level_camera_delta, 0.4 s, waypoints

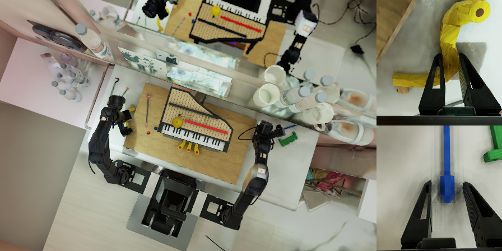R 454 1276 32, 62 76 20, 32 -1 -95, 34. L -348 1283 112, 1 100 0, -93 1 -37, 16. Camera 1296, 0 100 6, 100 0 0

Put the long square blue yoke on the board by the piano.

R505508501500500500470 L501501498499500500488
